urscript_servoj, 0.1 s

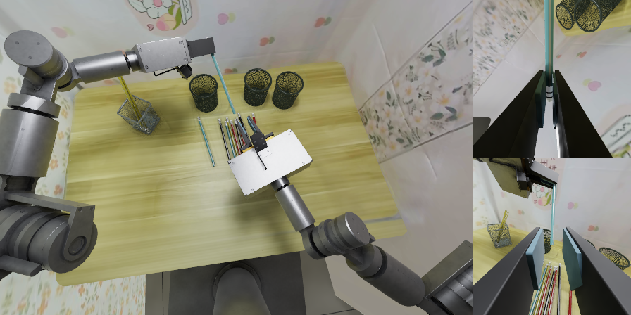R joints 124 -90 -144 -86 -29 39 46, 465 -13 203, 90 41 -13, 43 -89 14, 19. L joints -131 -106 91 -59 -59 59 -153, 622 72 278, 43 -88 -19, 59 43 -68, 6. Camera 251 28 640, 30 -4 -95, -2 -100 3
servoj([2.1676, -1.5707, -2.5099, -1.4927, -0.5009, 0.6827, 0.8060]) # right
rq_move(196) # right
servoj([-2.2887, -1.8488, 1.5878, -1.0257, -1.0244, 1.0254, -2.6787]) # left
rq_move(237) # left

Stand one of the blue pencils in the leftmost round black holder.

servoj([-2.3620, -1.8424, 1.7253, -0.9713, -0.8339, 0.8846, -2.5089]) # left
rq_move(255) # left
